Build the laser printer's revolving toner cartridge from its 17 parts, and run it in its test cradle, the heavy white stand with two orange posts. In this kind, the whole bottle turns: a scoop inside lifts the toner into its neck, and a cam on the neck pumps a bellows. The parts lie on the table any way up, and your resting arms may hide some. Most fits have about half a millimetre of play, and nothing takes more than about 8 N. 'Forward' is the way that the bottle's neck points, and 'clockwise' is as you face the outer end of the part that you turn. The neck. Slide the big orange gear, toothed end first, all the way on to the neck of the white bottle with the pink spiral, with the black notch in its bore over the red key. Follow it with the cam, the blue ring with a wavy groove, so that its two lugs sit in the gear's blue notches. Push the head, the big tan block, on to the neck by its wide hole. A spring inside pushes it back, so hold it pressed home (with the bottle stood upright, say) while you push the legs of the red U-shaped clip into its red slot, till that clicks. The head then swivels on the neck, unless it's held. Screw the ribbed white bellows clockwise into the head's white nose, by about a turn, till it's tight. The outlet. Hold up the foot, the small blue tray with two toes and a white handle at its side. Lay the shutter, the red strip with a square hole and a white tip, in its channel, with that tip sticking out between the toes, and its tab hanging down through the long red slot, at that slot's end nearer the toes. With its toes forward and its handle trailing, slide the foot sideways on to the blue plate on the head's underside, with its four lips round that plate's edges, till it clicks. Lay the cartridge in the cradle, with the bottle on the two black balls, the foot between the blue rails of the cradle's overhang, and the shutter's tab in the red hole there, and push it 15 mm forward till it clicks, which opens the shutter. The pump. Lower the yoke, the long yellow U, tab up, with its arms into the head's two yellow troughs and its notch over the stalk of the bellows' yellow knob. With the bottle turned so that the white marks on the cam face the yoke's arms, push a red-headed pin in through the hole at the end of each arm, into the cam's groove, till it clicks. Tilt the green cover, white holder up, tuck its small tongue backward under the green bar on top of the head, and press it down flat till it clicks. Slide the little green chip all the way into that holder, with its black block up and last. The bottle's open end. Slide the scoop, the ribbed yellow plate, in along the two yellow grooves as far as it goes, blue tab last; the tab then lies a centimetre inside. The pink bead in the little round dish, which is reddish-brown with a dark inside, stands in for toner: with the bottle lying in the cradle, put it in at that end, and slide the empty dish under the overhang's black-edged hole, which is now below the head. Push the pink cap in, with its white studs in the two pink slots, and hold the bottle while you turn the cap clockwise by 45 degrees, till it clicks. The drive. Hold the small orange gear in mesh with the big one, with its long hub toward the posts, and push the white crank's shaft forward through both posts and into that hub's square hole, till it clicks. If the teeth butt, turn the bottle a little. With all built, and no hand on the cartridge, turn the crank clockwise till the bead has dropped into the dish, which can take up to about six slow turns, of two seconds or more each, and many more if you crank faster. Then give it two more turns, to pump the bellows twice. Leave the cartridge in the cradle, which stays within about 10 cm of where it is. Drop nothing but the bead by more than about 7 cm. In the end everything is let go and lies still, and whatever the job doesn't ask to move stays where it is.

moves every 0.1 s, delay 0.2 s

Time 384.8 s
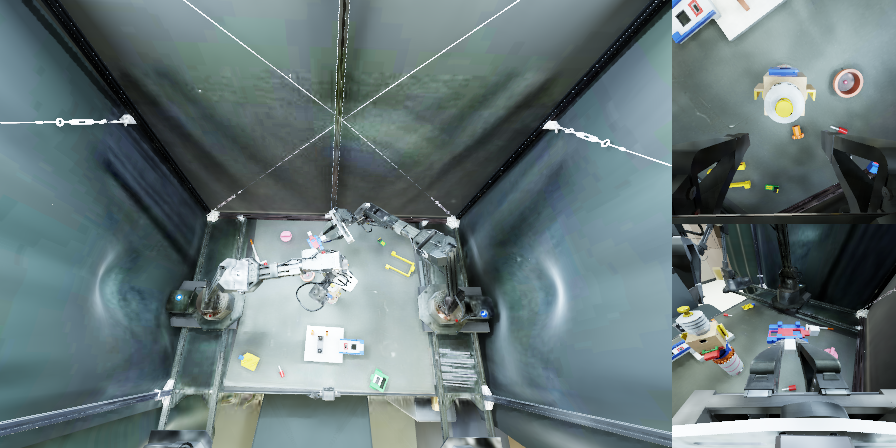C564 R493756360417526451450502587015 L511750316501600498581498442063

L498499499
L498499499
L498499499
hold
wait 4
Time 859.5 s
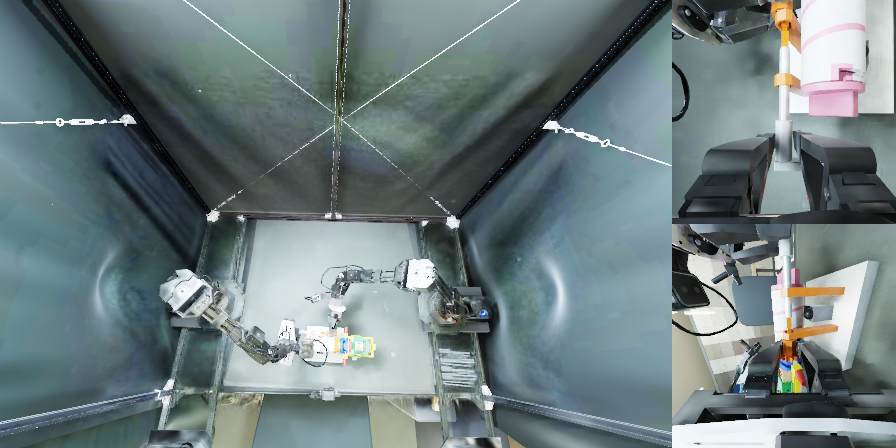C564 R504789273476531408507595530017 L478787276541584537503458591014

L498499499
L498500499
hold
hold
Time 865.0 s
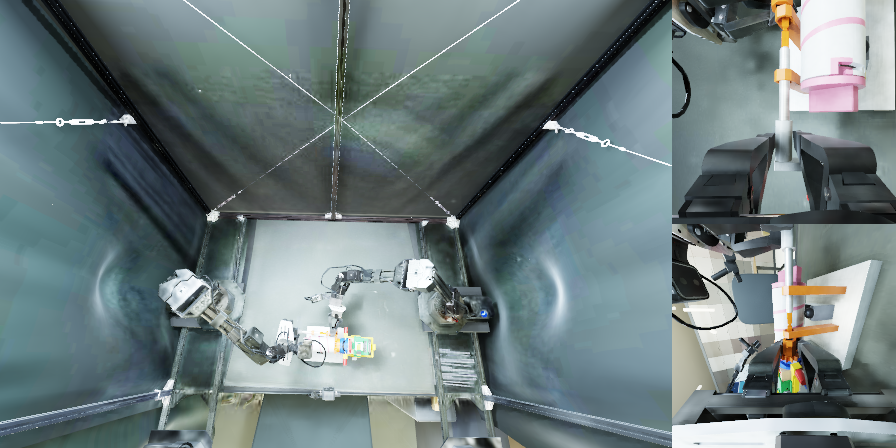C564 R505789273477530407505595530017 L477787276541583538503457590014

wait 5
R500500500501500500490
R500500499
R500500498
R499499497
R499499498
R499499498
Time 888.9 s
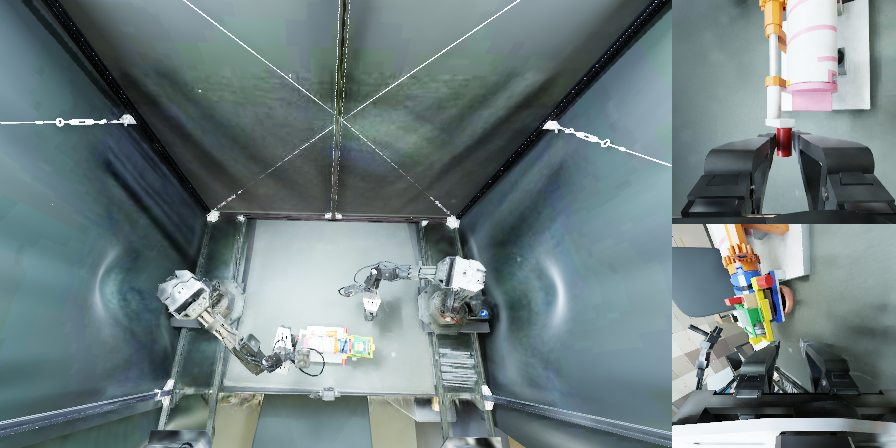C564 R541793286488566426520575563029 L476783270542582538504456590012

L500520504
L499520508
L499517512
L500515515
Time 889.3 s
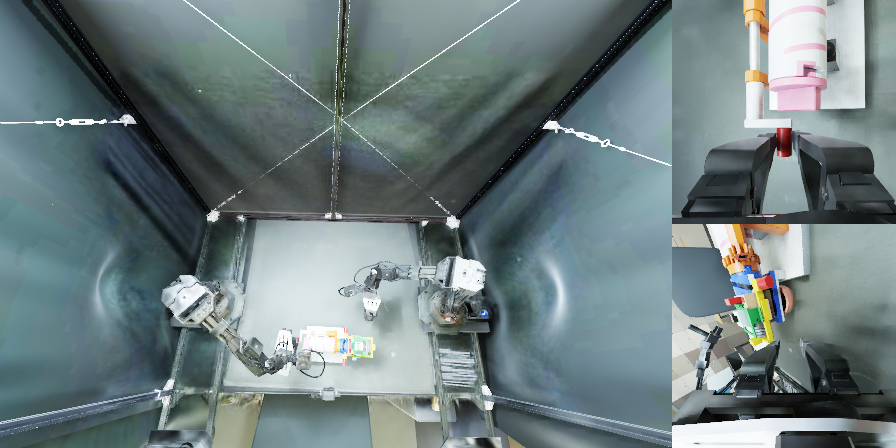C564 R541793286488566426520575563029 L476789269541583538504457590012

L500511518
L500507521
L500502522
L500498523
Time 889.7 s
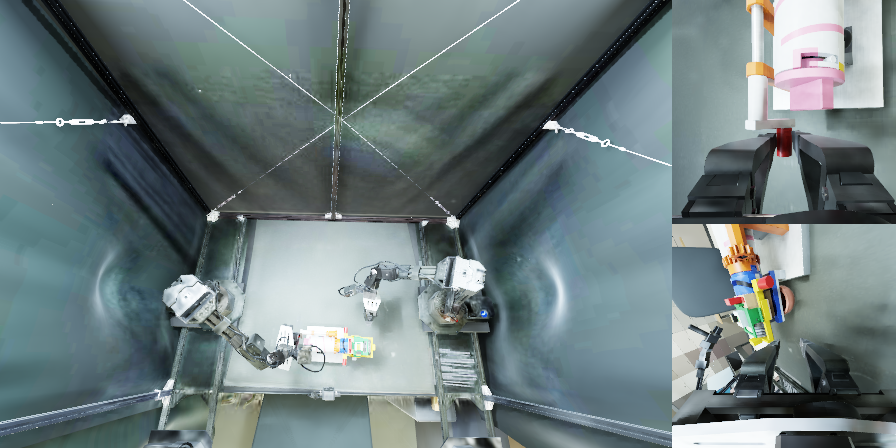C564 R541793286488566426520575563029 L477793273541583538504457590012

L499497517
L500492516
L500488517
L500483515
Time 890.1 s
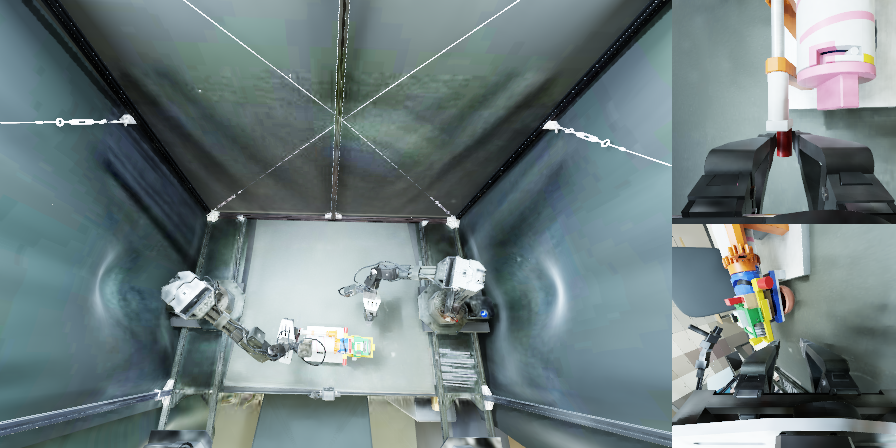C564 R541793286488566426520575563029 L477793278541583537504457590012

L500480512
L500484507
L500489504
L500494502
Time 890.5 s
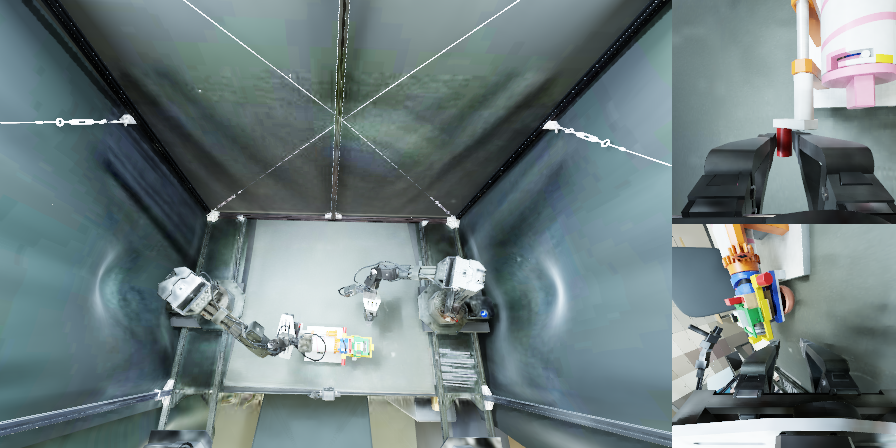C564 R541793286488566426520575563029 L477789282541583538505456590012

L500495501
L500495501
L500495501
L500495501
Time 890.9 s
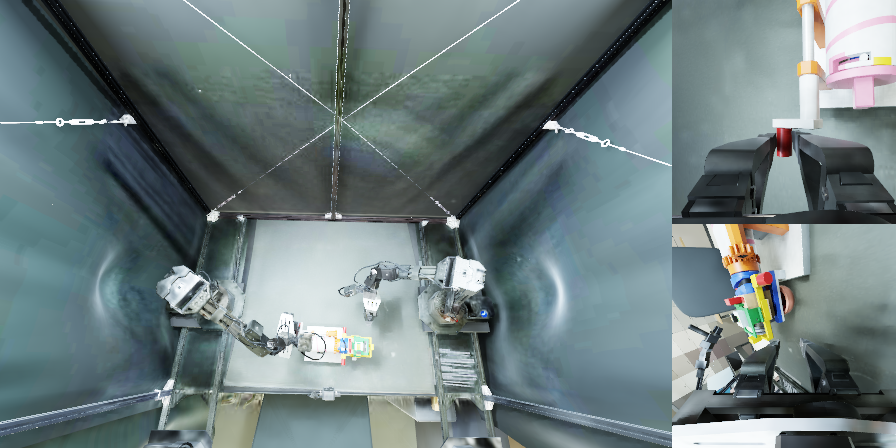C564 R541793286488566426520575563029 L477788282541583538504456590012

L500495501
L500495501
L500497501
L500497501
L500497501
L501490500
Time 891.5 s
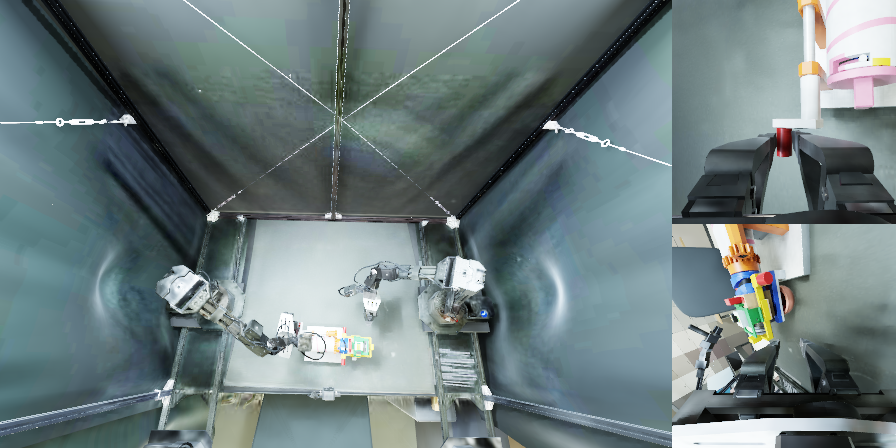C564 R541793286488566426520575563029 L477788282541583538504456590012

L503484498
L502480493
L502479488
L502482483
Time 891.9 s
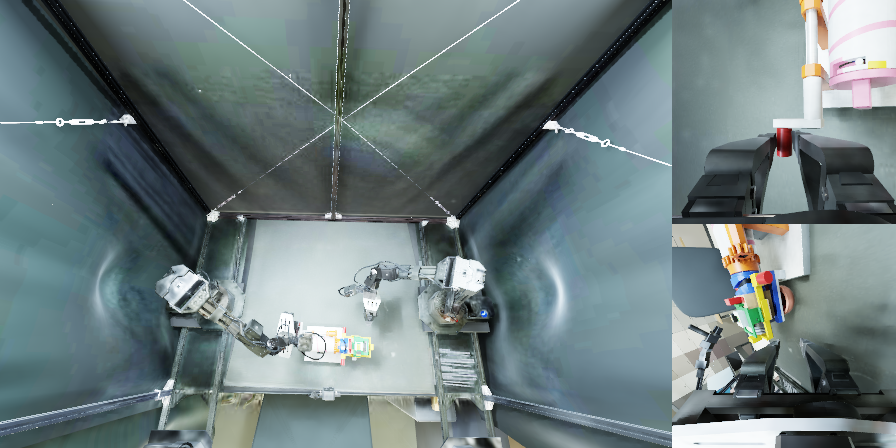C564 R541793286488566426520575563029 L477785282540583539504456590012

L502485478
L501491475498501498490
L501497473498502498490
L501504473
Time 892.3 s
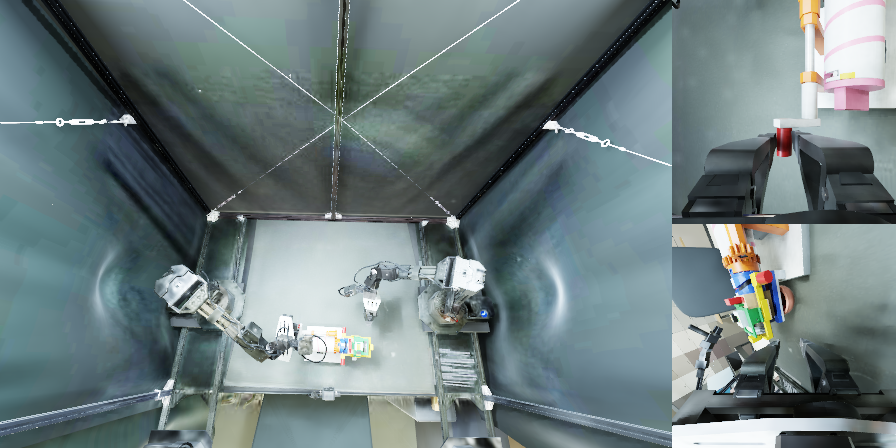C564 R541793286488566426520575563029 L477780279539583540503455589012

L501510472
L501517472
L501522477
L501524489499500500504
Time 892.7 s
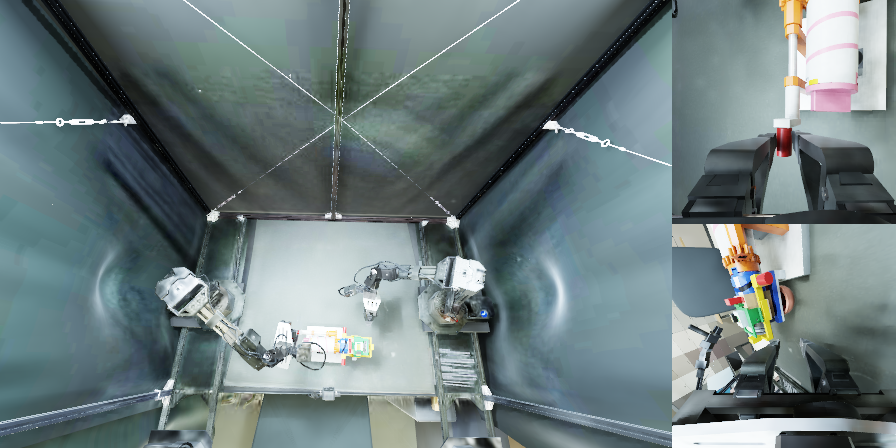C564 R541793286488566426520575563029 L476780273541582539503456590012

L502522497
L501522503
L501521507
L502518512
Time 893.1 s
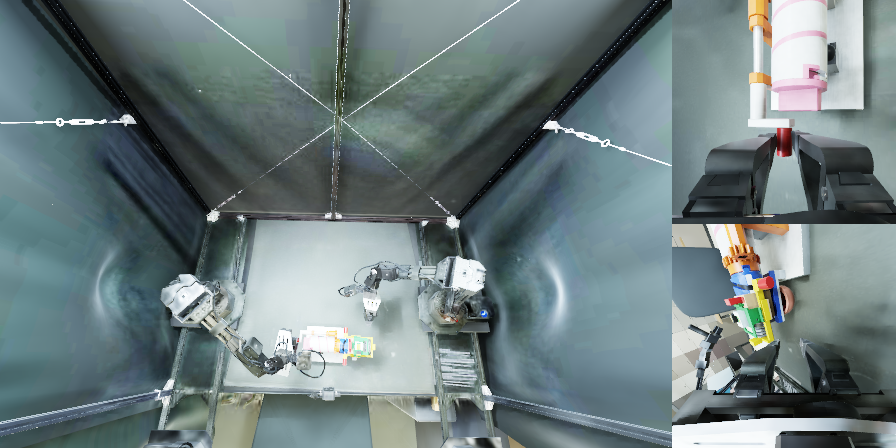C564 R541793286488566426520575563029 L476787268541583538503457590012

L502517516
L502512519
L502508522
L502502522
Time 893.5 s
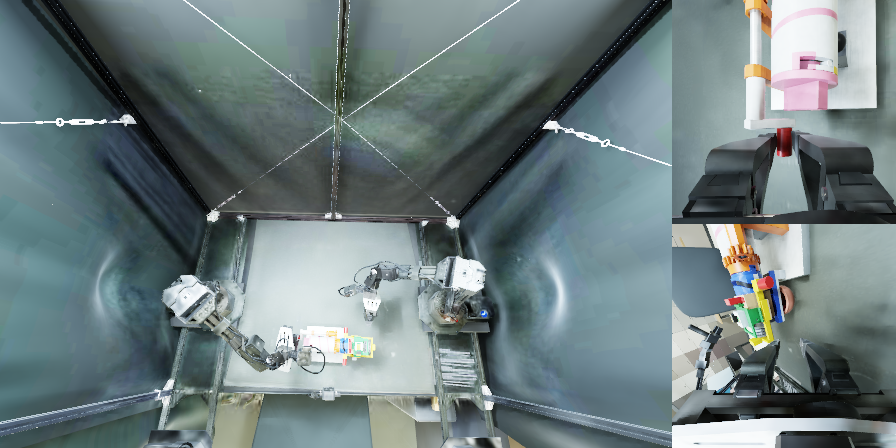C564 R541793286488566426520575563029 L477792272541583538503457590012

L502498523
L502491523
L502486520
L502482516
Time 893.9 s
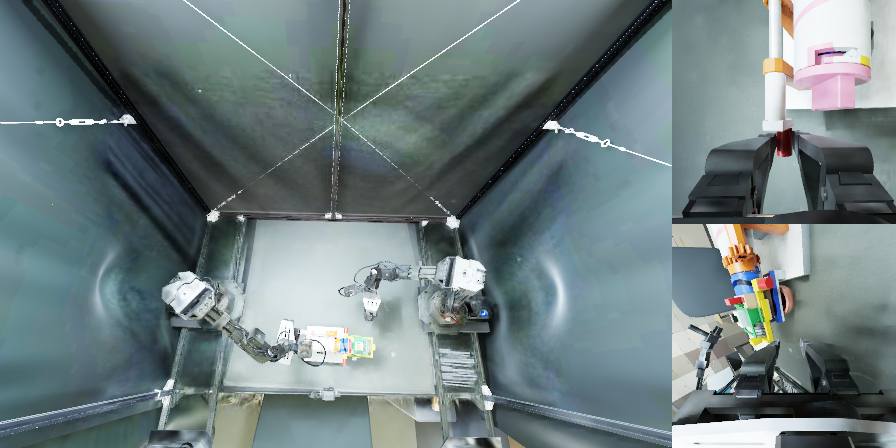C564 R541793286488566426520575563029 L477793277541583537504458590012

L502479511
L501478504
L502477498
L502479491
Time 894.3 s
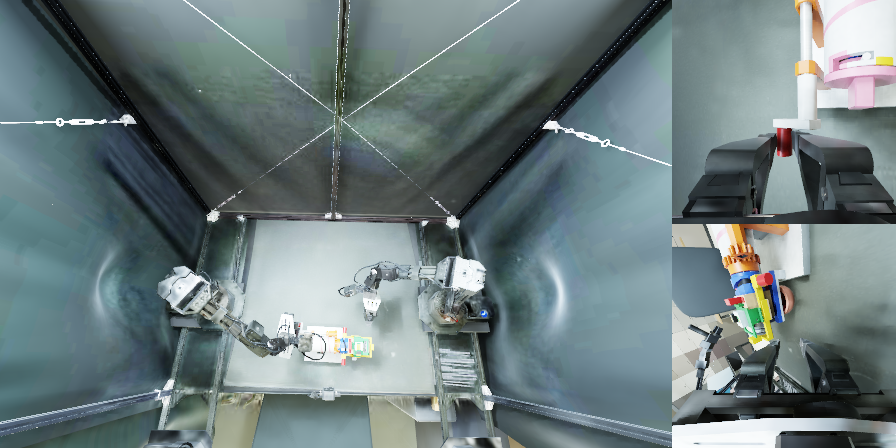C564 R541793286488566426520575563029 L477788282540583538504457590012

L502480486
L501484482
L501487477
L501493473
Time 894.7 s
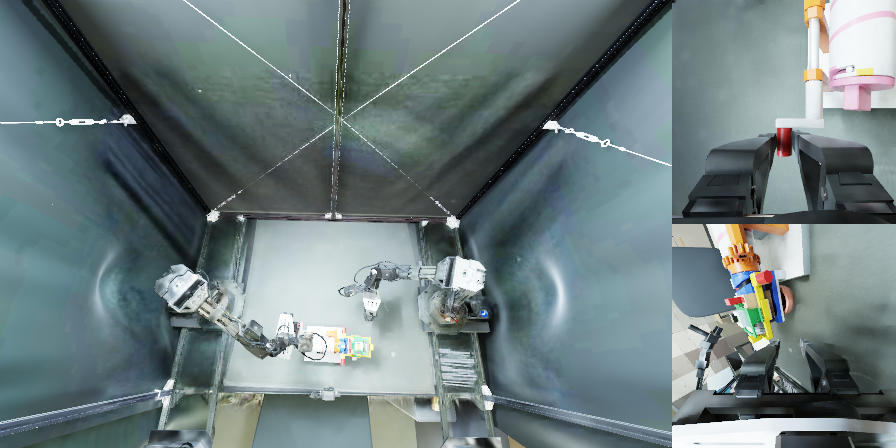C564 R541793286488566426520575563029 L477782281539583540502456590012

L501499471
L501506471
L501513470498502499500
L501520473498503500500
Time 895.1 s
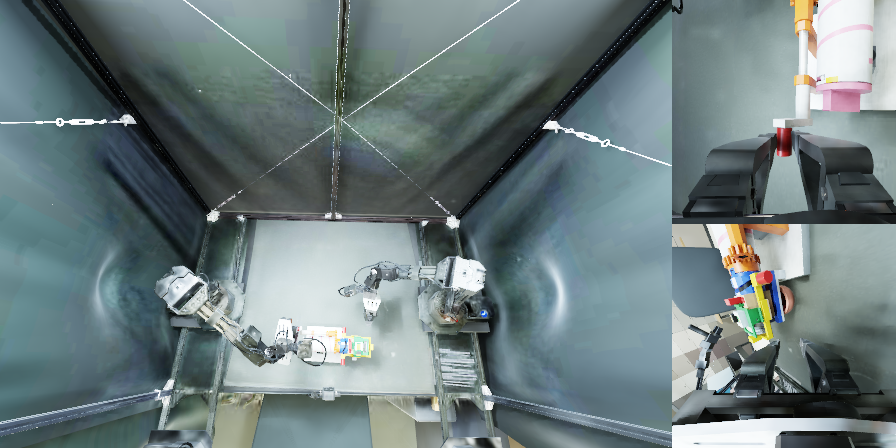C564 R541793286488566426520575563029 L477779277540582541501455589012

L501525479498502500500
L502524493
L501523500
L501521506
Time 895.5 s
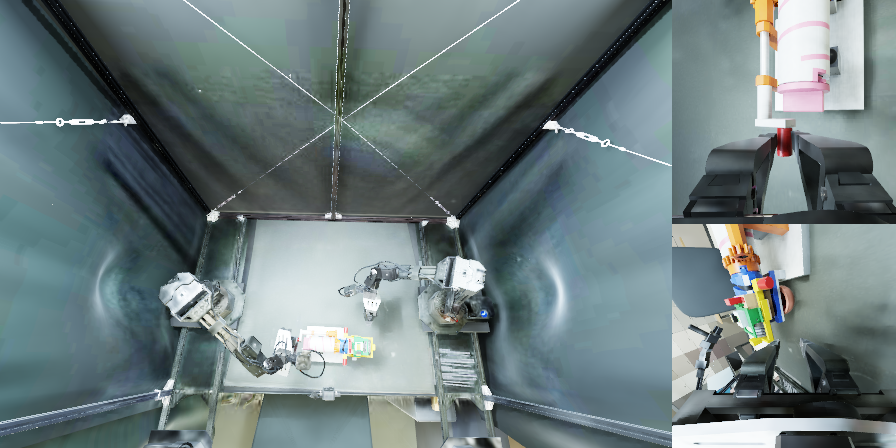C564 R541793286488566426520575563029 L476785268541583538503457590011

L501521509
L502517513
L501515517
L501511513
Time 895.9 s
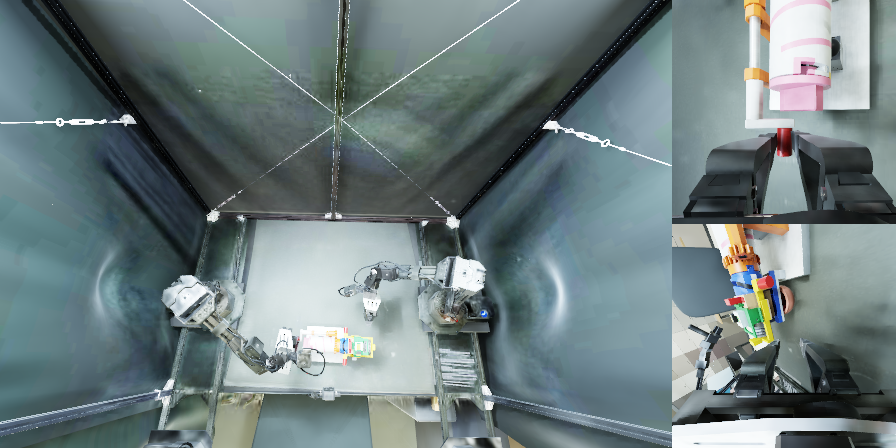C564 R541793286488566426520575563029 L477791270541583538503457590011

L501506512
L501505514
L501504516
L501503514
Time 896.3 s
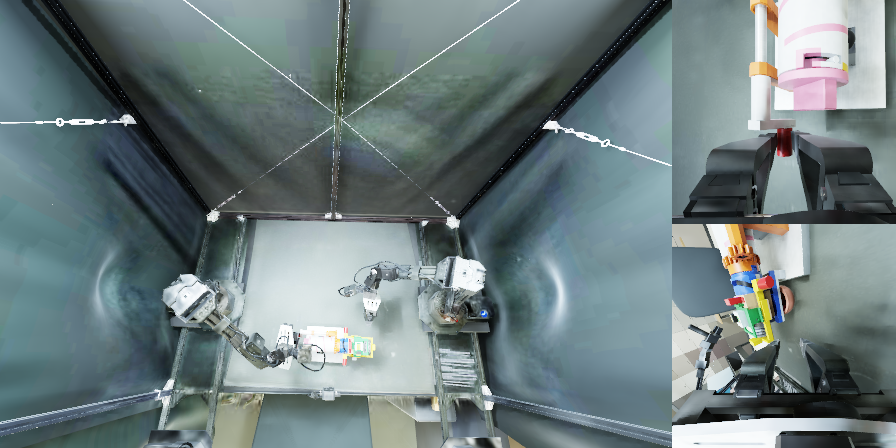C564 R541793286488566426520575563029 L477793273542583538503457590011

L501499517
L502495519
L501495516
L501497511
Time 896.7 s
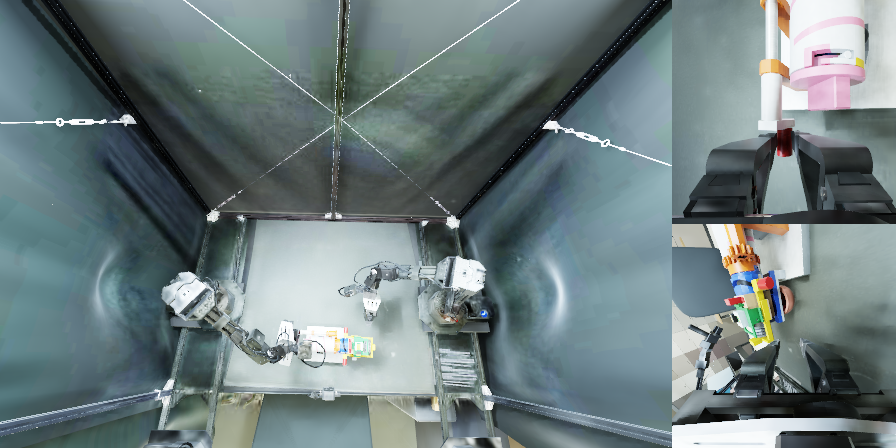C564 R541793286488566426520575563029 L477793277541583537504458591011

L501498507
L501498506
L501499506
L501499506
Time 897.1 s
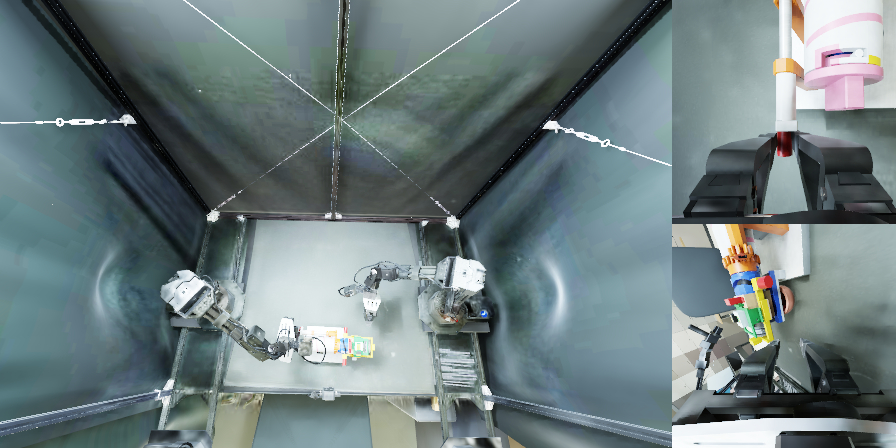C564 R541793286488566426520575563029 L477792279541583537503458590011

L501499505
L501499504
L501499504
L501499504
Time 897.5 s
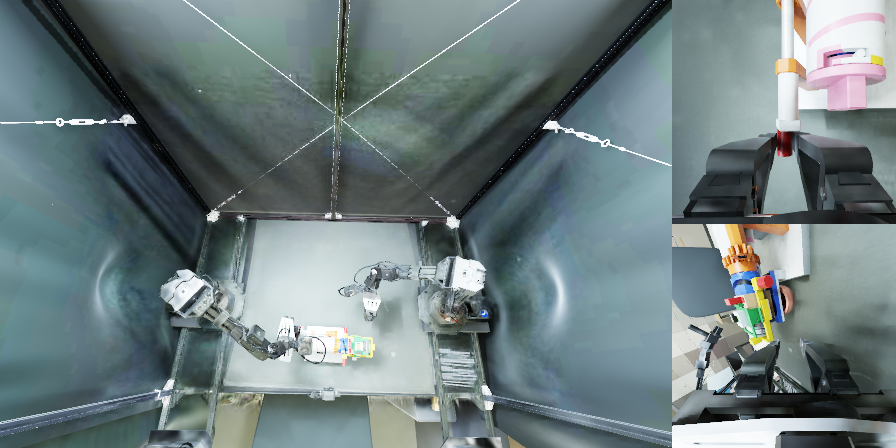C564 R541793286488566426520575563029 L477792279541583537503458591011

L501499504
L501499504
L501500504
L501500503
L500500503
L501500502
L501500502
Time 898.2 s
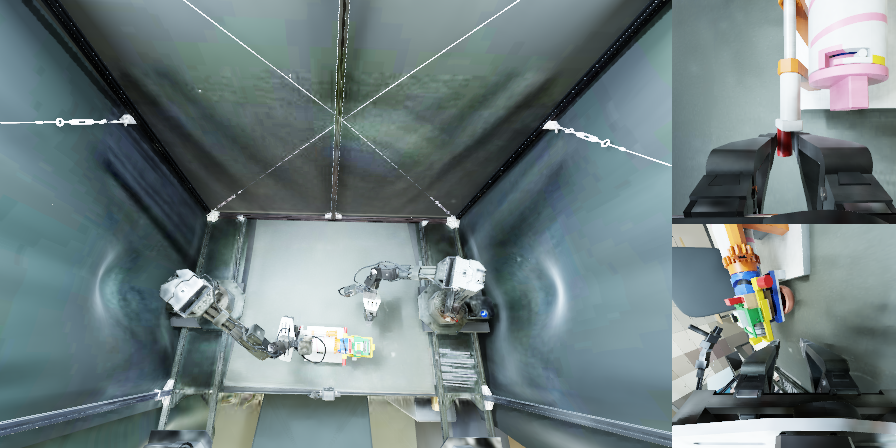C564 R541793286488566426520575563029 L477792279541583537504458590011

L501500502
L501500502
L501500502
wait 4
L501500501500500500514
L501500500500500500511
L500502499500500500506
L499504496
L499506496
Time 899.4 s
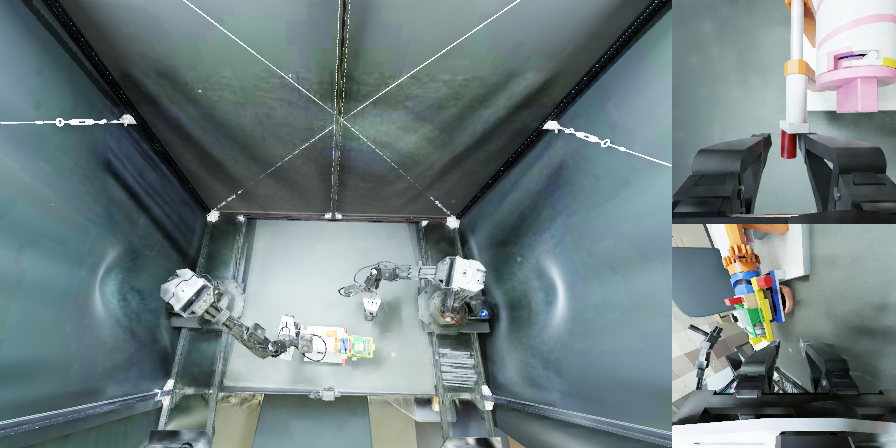C564 R541793286488566426520575563029 L477792281541583538503457590022

L498508497
L498507496
L498506496
L498505496
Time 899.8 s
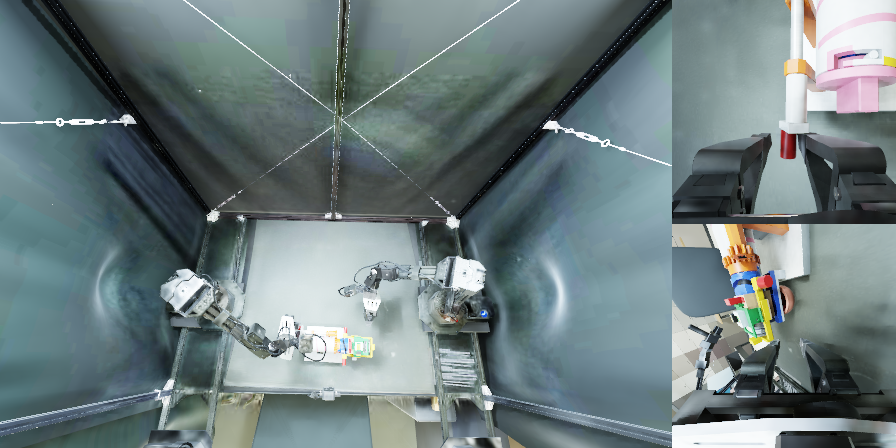C564 R541793286488566426520575563029 L477792281541583538502457590022

L498505496
L498505496
L499503496
L498502496
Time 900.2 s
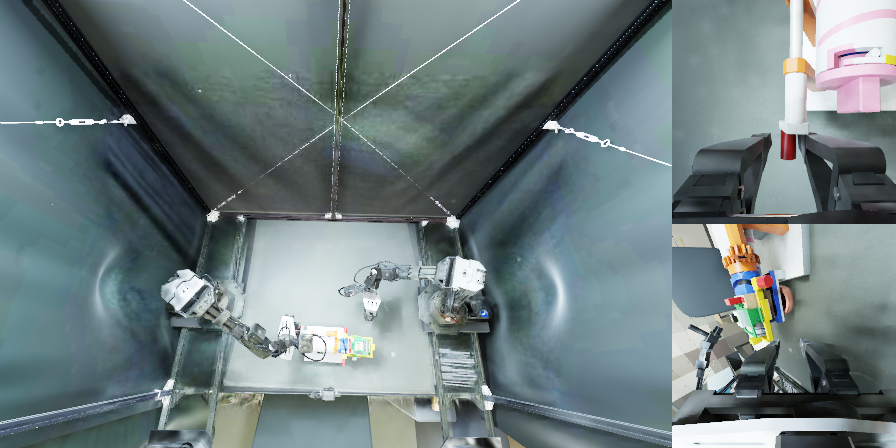C564 R541793286488566426520575563029 L477793281541583538502457590022

L498502496
L498502496
L498502496
L498502496
L498502496
L499501497
L499501498
L499500498
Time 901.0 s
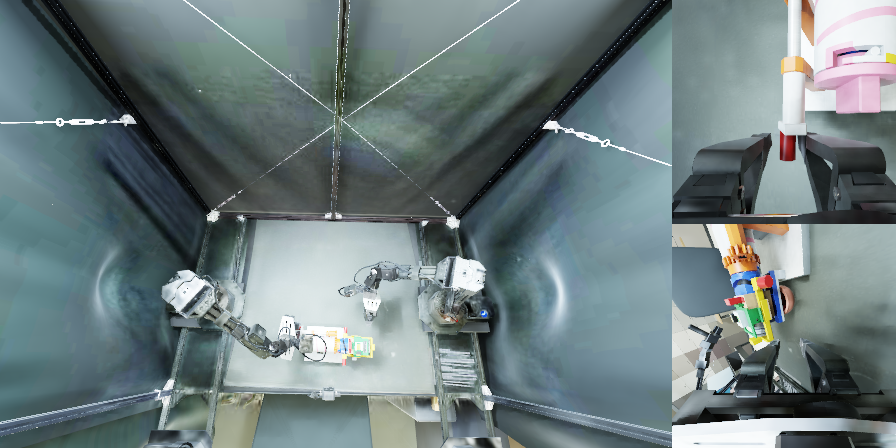C564 R541793286488566426520575563029 L477793281541583538502457590022

L499500498
L499500498
L499500498
L499500498
L499500498
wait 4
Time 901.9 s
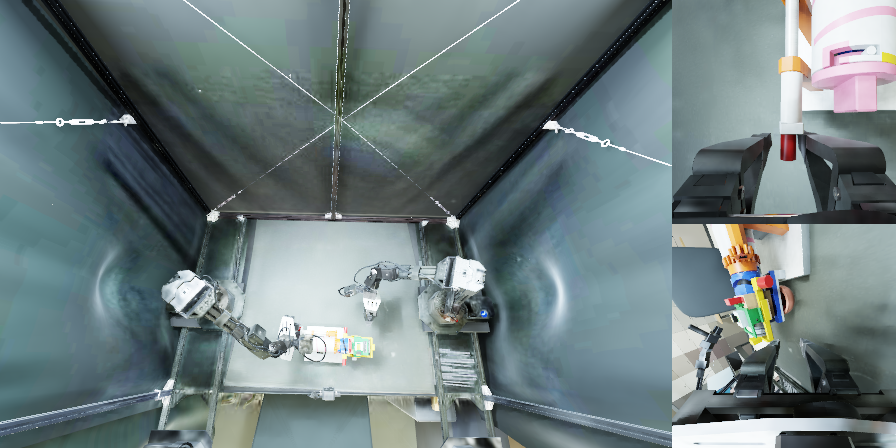C564 R541793286488566426520575563029 L477793280541583538503457590022

hold
L500500500500500500478
L500500500500500500478
L500500500500500500487
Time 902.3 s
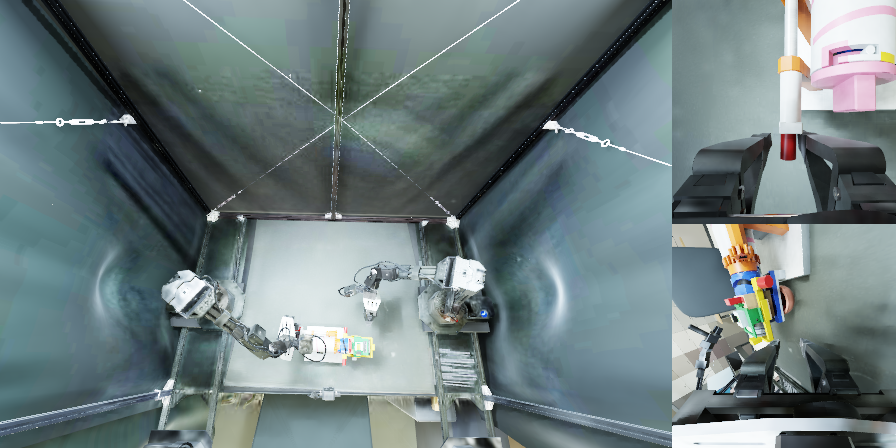C564 R541793286488566426520575563029 L477794280541583538503457590018

L500500500500500500488
L500500500500500500488
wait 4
L501495505
L502490510
L502483510
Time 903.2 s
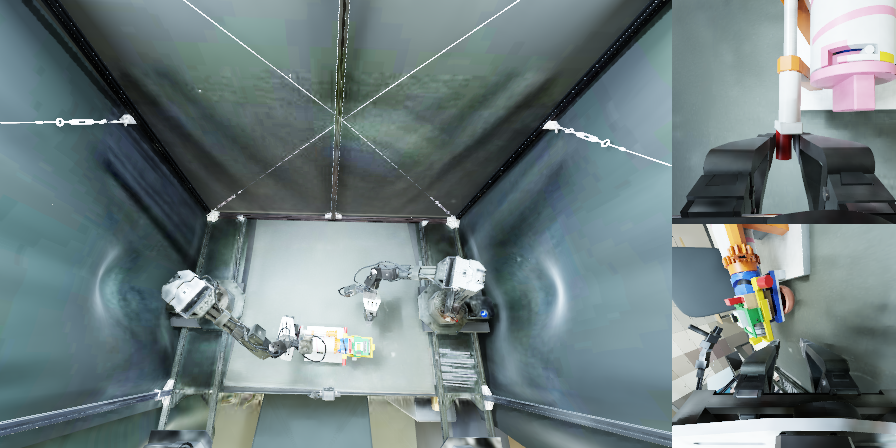C564 R541793286488566426520575563029 L477794280541583538503457590013

L502478511
L502475505
L502474499
L503476493
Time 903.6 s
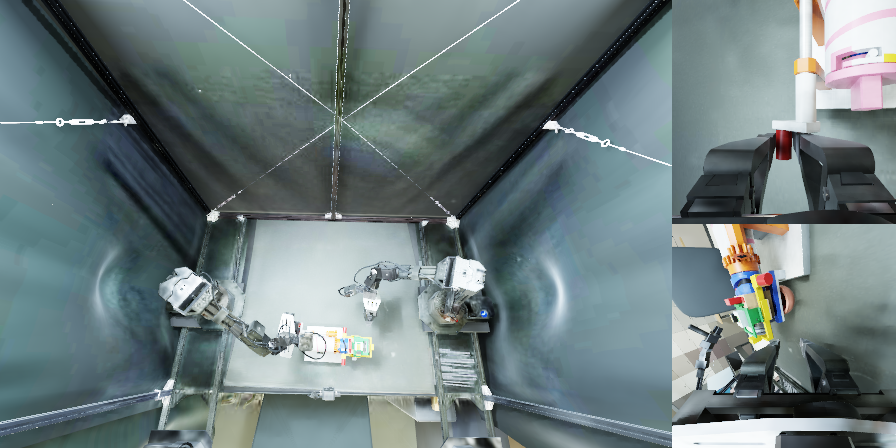C564 R541793286488566426520575563029 L477790283541583538504457590013

L502477488
L502481482
L502483477
L502490474
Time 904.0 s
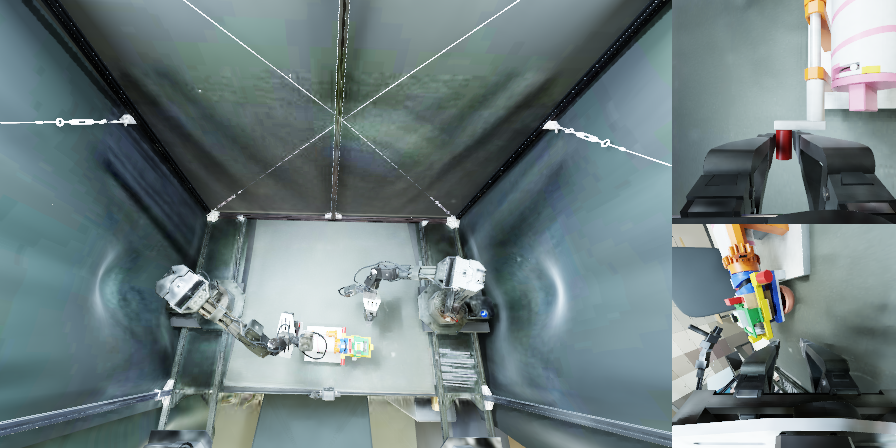C564 R541793286488566426520575563029 L477784282539583540503456590013

L501495471
L501503471
L501508469497502499490
L501515468496503499490
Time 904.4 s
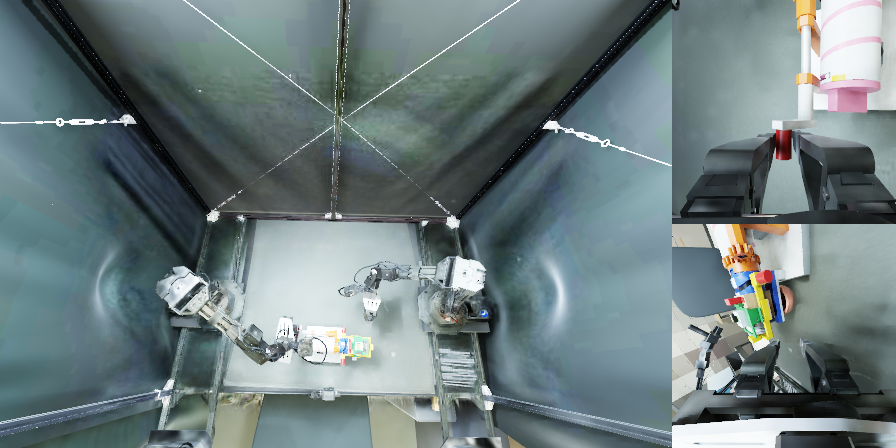C564 R541793286488566426520575563029 L477781279539582542502454589013

L501522471497503500490
L502527482498502501490
L503522497
L502519505
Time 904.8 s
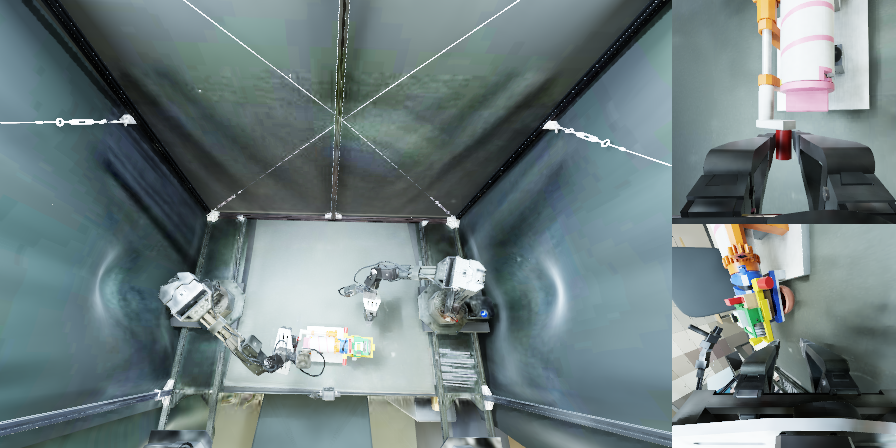C564 R541793286488566426520575563029 L477786270541583538504456590013

L502518508
L502515512
L502512516
L502507519
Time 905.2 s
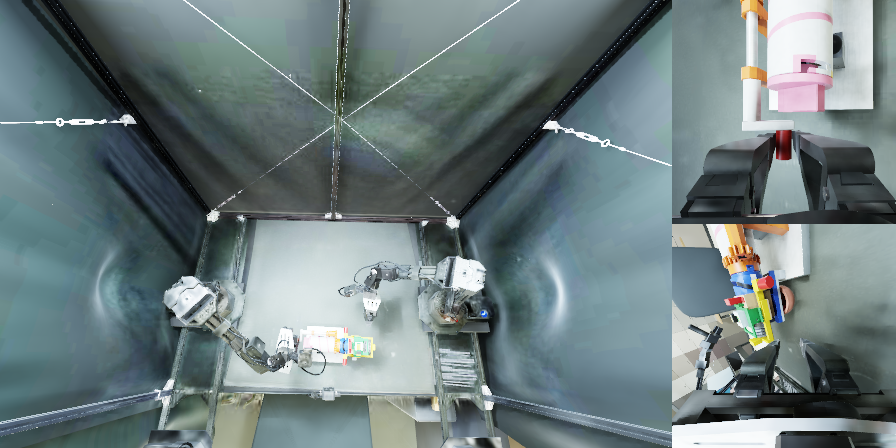C564 R541793286488566426520575563029 L477792271540583538503457590013

L502503521
L502497520
L502493521
L502487521
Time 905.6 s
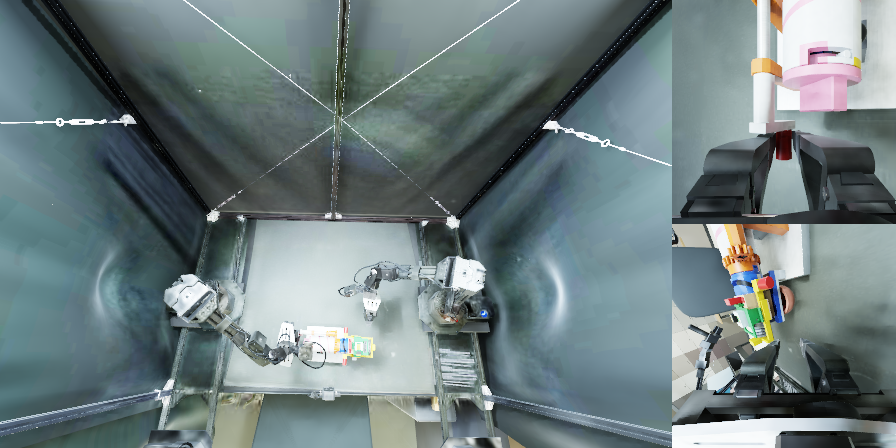C564 R541793286488566426520575563029 L477795276541583538504457590013

L502483519
L502479514
L503476508
L502475502
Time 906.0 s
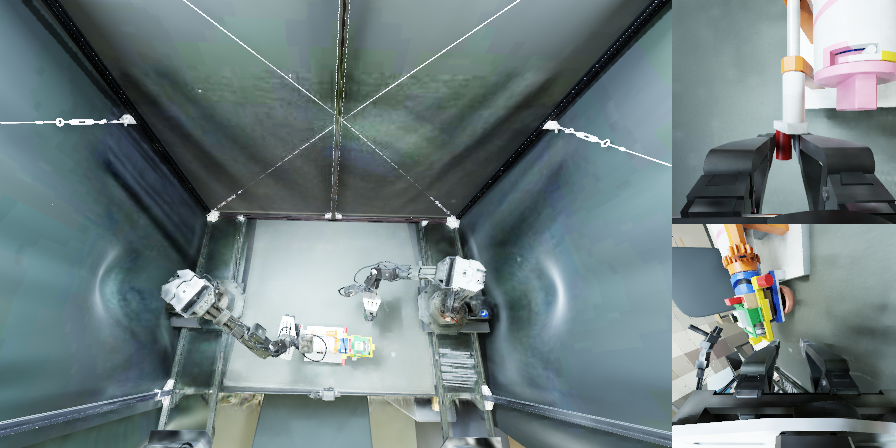C564 R541793286488566426520575563029 L477792281540583538504457590013

L502475495
L502477489
L502479484
L502482480498500498490
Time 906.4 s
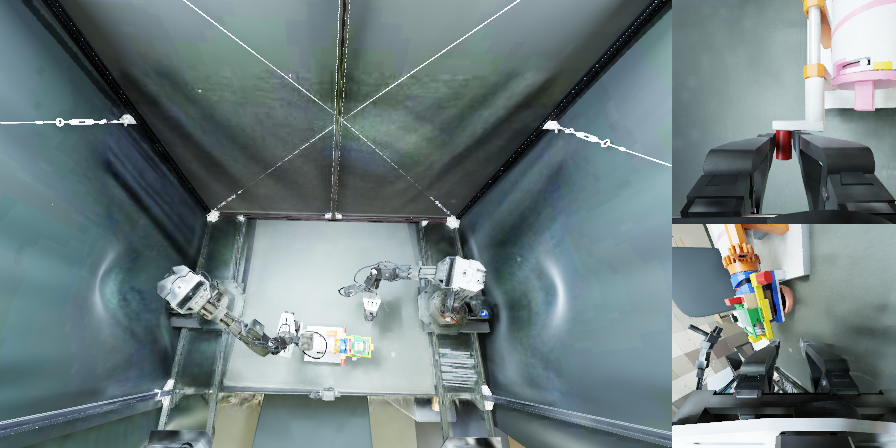C564 R541793286488566426520575563029 L477786283539583540504456590013

L502486475497501497490
L501493472497501498490
L501498469497502498490
L501505469497502498490
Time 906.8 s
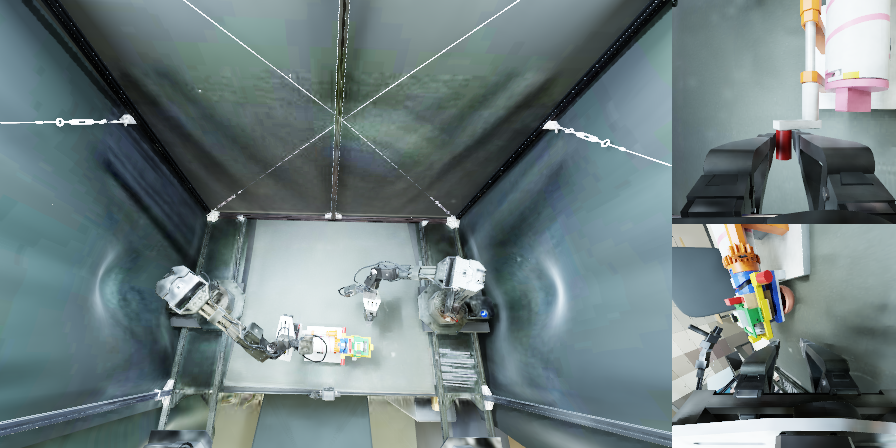C564 R541793286488566426520575563029 L477782280539582541503454589013

L501511467497502498490
L501518467496503499490
L501525468496504500490
L501531474496504501490
